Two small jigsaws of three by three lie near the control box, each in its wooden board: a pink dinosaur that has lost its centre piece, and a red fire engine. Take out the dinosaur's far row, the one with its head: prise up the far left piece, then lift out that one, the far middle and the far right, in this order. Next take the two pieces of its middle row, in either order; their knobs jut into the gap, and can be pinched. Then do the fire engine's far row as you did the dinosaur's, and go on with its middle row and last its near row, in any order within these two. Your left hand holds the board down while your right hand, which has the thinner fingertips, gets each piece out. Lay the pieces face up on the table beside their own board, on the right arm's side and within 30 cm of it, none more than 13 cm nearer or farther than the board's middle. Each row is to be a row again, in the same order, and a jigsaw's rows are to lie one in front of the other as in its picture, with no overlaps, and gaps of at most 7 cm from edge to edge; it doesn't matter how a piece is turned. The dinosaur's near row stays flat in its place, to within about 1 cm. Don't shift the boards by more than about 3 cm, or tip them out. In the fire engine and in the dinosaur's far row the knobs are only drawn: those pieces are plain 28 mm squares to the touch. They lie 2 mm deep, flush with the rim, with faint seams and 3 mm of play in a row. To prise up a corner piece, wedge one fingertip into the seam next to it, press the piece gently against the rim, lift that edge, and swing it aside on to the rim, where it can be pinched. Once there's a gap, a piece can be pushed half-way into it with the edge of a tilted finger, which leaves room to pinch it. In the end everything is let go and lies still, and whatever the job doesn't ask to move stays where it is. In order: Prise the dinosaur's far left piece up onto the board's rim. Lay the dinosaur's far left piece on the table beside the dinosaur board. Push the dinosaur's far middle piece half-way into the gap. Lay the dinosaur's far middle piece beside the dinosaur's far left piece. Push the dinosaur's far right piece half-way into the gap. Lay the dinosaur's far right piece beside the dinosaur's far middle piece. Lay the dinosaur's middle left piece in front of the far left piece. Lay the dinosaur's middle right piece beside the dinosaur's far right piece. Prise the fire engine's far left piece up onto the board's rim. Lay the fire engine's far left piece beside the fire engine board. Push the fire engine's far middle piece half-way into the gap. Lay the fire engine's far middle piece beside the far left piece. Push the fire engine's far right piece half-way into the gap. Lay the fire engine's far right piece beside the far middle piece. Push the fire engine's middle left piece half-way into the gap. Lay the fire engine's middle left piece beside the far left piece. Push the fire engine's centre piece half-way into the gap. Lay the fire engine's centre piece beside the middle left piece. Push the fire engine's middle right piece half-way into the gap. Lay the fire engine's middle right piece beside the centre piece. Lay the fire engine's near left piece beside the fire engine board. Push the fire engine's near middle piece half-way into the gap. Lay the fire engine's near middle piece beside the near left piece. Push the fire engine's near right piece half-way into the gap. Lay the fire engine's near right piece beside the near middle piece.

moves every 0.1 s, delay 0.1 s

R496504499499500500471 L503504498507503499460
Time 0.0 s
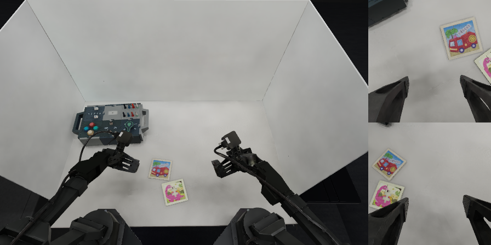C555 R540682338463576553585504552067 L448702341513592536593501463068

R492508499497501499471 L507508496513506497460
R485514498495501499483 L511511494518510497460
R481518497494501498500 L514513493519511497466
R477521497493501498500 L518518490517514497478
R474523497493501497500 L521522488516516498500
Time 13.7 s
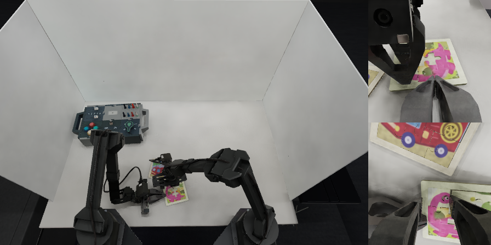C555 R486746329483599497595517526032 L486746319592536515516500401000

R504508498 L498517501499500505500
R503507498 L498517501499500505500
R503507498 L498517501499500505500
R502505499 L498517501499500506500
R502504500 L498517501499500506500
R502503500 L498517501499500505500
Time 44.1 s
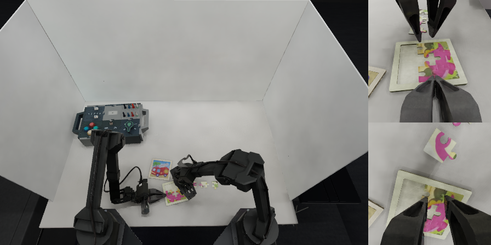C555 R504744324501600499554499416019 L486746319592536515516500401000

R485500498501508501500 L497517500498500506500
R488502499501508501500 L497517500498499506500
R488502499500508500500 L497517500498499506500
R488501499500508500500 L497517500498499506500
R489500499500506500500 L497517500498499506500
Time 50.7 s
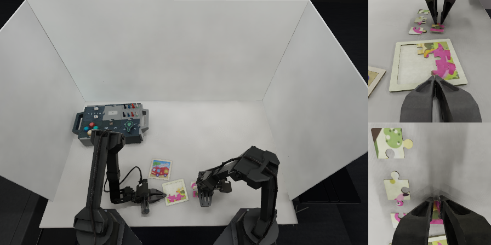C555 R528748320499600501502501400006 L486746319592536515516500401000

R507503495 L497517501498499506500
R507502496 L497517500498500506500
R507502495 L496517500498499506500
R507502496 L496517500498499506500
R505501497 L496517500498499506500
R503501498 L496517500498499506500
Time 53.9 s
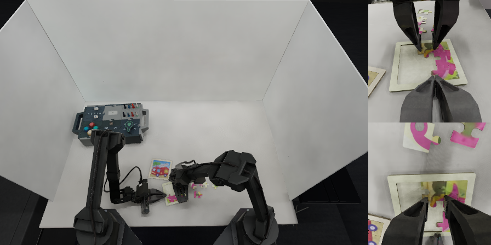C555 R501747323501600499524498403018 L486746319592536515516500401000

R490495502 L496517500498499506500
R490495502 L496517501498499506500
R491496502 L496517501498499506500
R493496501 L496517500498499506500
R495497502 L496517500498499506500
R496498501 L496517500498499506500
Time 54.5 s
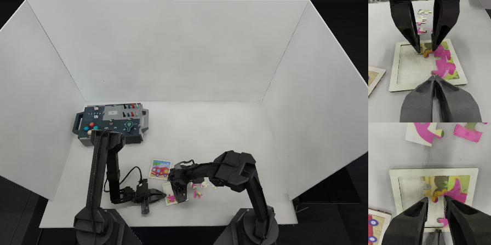C555 R499746324500600499525499403018 L486746319592536515516500401000

R498498501 L496517501498499506500
L496517501498499506500
L496517500498499506500
L496517500498499506500
R500502500 L496517500498499506500
R500505500 L496517500498499506500
R500506499 L496517501498499506500
R501508499 L496517501498499506500
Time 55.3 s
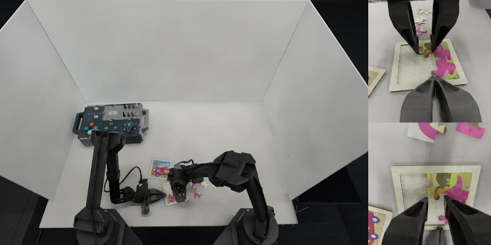C555 R499746324499600500526500403018 L486746319592536515516500401000

R502510498 L496517500498499506500
R502509498 L496517500498499506500
R502506498 L496517500498499506500
R502505498 L496517501498499506500
R502505498 L496517501498499506500
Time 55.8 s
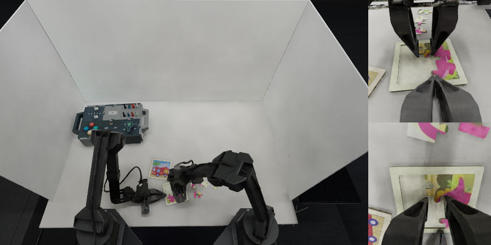C555 R498748324499600500526500403018 L486746319592536515516500401000

R502504498 L496517500498499506500
R502504498 L496517500498499506500
R502503499 L496517500498499506500
R501502499 L496517501498499506500
L496517501498499506500
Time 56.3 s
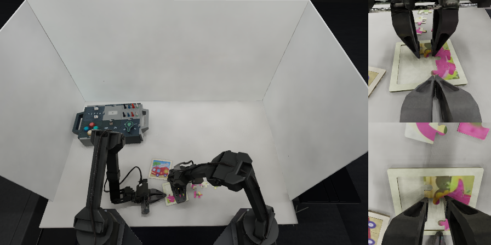C555 R499748324500600500526500403018 L486746319592536515516500401000

L496517500498499506500
R501501500500500499483 L496517500498499506500
R501501500500500499483 L496517500498499506500
R501501501500500500494 L496517501498499506500
R502501501500500500495 L496517501498499506500
R502501500500500500495 L496517500498499506500
R502501500500500500495 L496517500498499506500
R500498502 L496517500498499506500
R498495503 L496517501498499506500
R497489504 L496517501498499506500
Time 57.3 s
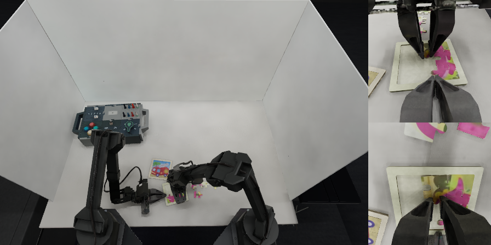C555 R498748323500600500526500404006 L486746319592536515516500401000

R497483505 L496517500498499506500
R505481503500502501495 L496517500498499506500
R512481502501503501495 L496517500498499506500
R526486499501505501495 L496517501498499506500
R538491497500507501495 L496517501498499506500
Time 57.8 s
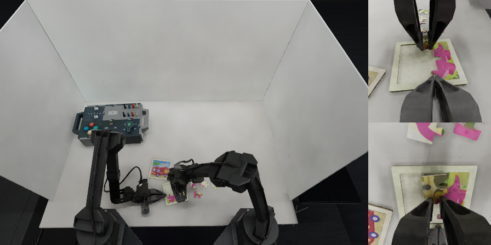C555 R500744323501600499525499403006 L486746319592536515516500401000

R533493498500507501495 L496517500498499506500
R535495498500507501495 L496517500498499506500
R538496495501507501495 L496517500498499506500
R541496495501508501495 L496517501498499506500
R543497494500508500495 L496517501498499506500
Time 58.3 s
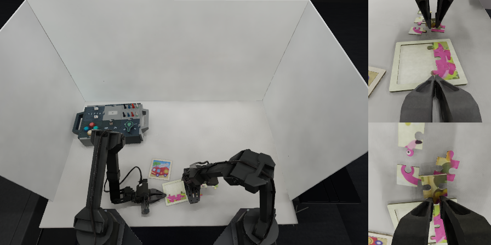C555 R516743322500600499516499401006 L486746319592536515516500401000

R543498495500508500495 L496517500498499506500
R540499494500507500495 L496517500498499506500
R530499495500505500495 L496517500498499506500
R525502495500504500495 L496517500498499506500
R522504496 L496517500498499506500
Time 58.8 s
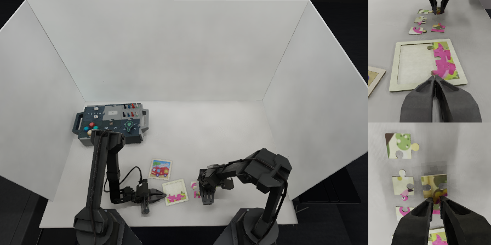C555 R530743321500600500505500400006 L486746319592536515516500401000

R521506496500502500495 L496517500498499506500
R518505496500503500495 L496517500498499506500
R515504495 L496517500498499506500
R512506495 L496517500498499506500
R508508495 L496517500498499506500
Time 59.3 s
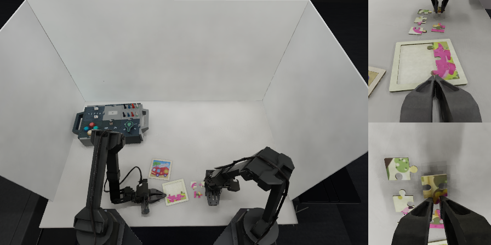C555 R536745321499600501502501400006 L486746319592536515516500401000

R507508494 L496517500498499506500
R507508495 L496517500498499506500
R507509495 L496517500498499506500
R507508495 L496517500498499506500
R506505495 L496517500498499506500
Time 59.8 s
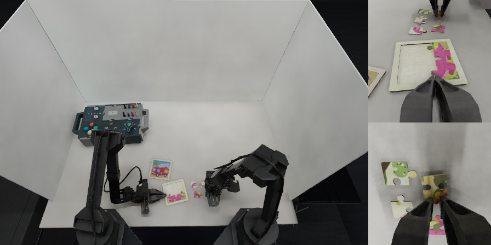C555 R536748321499600501502501400006 L486746319592536515516500401000

R506503495 L496517500498499506500
R506502496 L496517500498499506500
R506502495 L496517500498499506500
R506501495 L496517500498499506500
R506501495 L496517500498499506500
R505501496 L496517500498499506500
R504501497 L496517500498499506500
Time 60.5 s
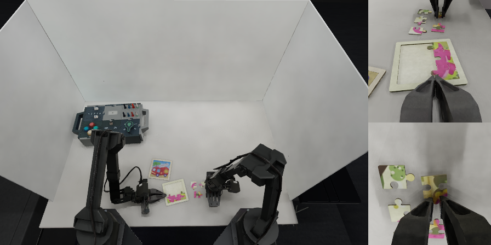C555 R537749320499600501502501400006 L486746319592536515516500401000

R502501499 L496517500498499506500
L496517500498499506500
L496517500498499506500
L496517500498499506500
R501498499500500499514 L496513500498499506500
R501497499500500500513 L496509500498499506500
R500489500500500500509 L496501501498499505500
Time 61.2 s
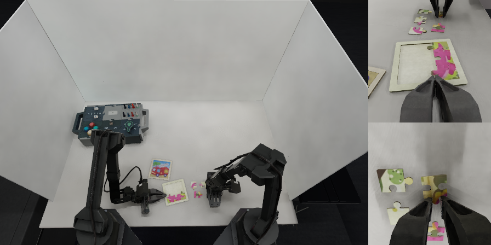C555 R538749320500600500502500400013 L486746319592537514515500401000

R499482501 L495494500498499505500
R489479507502492501520 L492491506499498503500
R481480512502485502520 L490488514500497501500
R470481519503481503511 L486486520500495501500
R461481525504481504500 L484484524500495501500
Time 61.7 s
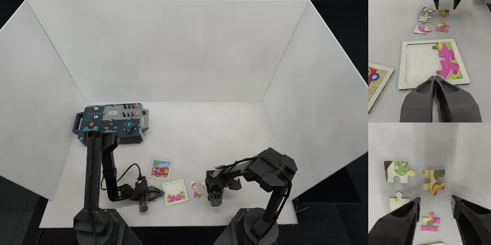C555 R537743320501600499512499401037 L483743322590541516518499402000

R466484522503486504500 L488488518500496500500
R465489522503485503500 L487493519500496500500
R461493524503483503500 L486497522500496500500
R468496519503487503500 L488499521501496501500
R467496520503486503500 L487501524502496501500
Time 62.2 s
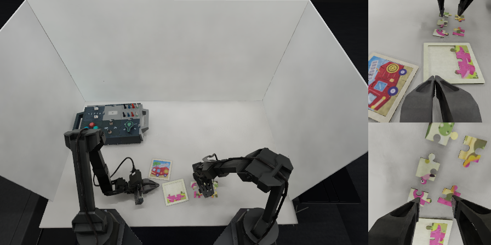C555 R524740328498600501535501406037 L477738330589541522525498403000

R462496523503483503500 L485501527501495501500
R467496519503486503500 L488501524502496500500
R466495520503486503500 L487501525502496500500
R461495523503483504500 L485501528501495501500
R467495520503487504500 L487501523501495501500
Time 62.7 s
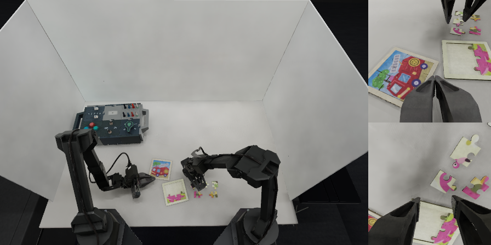C555 R514740335496600502555503416037 L472738337587541527531497405000

R465494520503487504500 L486501525502495501500
R460494523503483503500 L484501529502495501500
R466493519503486503500 L487501525502496500500
R464493519503486504500 L488504523502496501500
R460493522504483504500 L488508523502496501500
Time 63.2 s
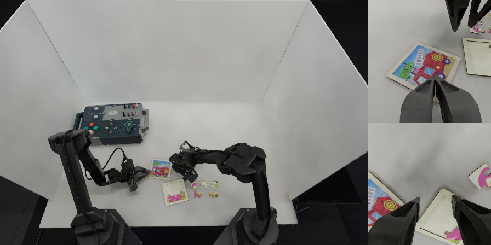C555 R504741341494600501570505429037 L467739345585541532537497407000

R465493519503487504500 L490508518501497500500
R463492519503486504500 L491508515500497500500
R459491523504483504500 L493508514
R465490519504487504500 L494506511
R464490518504487504500 L496505508
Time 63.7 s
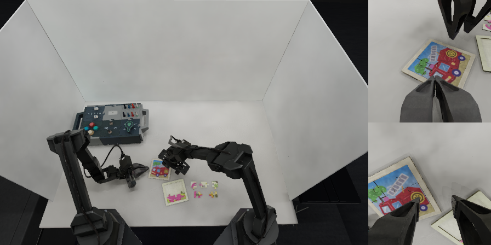C555 R492742348492600501584507446037 L463741351584541536540498408000

R463489519503485504500 L497504507
R464489519503486504500 L498504506
R467490517504487505500 L498503505
R470491515504488505500 L498503505
R472490513504489505500 L498502505
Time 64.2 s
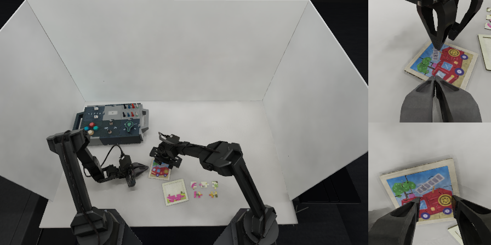C555 R482743354490599500593510465037 L462741352584541536540499408000

R475489511503491504500 L499502503
R478488509503492504500 L499501502
R480488509503492504500
R480489509504491504500
R480489508504490505500
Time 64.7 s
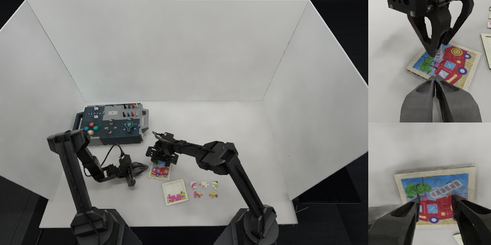C555 R478744356489599499596511475037 L462742353584541536540499409000

R480489508504490505500
R480489508504491505500
R483488508503495504500
R484486506503497504500
R486486506503498504500
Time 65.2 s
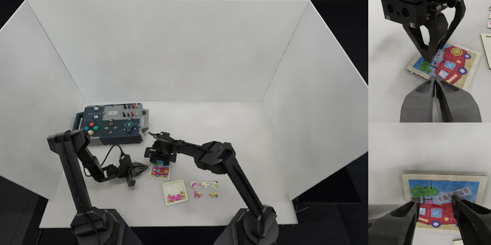C555 R475745357488599499598512487037 L462742353584541536540499409000

R486485506503498504500
R486485506503499504500
R486485506504499504500
R489488505503499503500
R491490502502499502500
